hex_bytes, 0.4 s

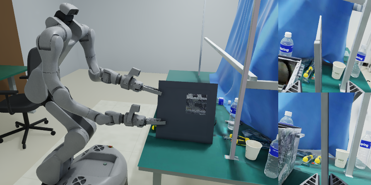R 145 603 1132, 98 -1 -21, -21 -21 -95, 12. L 121 426 1169, 94 23 -26, -21 -21 -95, 58. Base. Camera 703, 0 34 94, 100 0 0

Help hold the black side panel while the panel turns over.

7F18277FC8097EB88AFFF7F788370E81C7F9882805800800800
